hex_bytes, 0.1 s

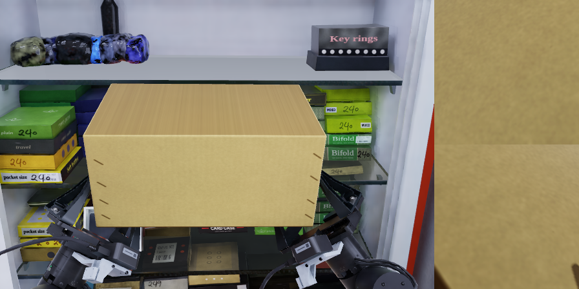R 122 296 606, -60 -73 33, 63 -69 -36, 93. L -154 297 588, 47 -72 51, 62 68 39, 93. Camera 799, 0 34 94, 100 0 0

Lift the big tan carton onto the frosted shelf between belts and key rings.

81685D82B7E58097E40FA82A7B783D8128418160F0
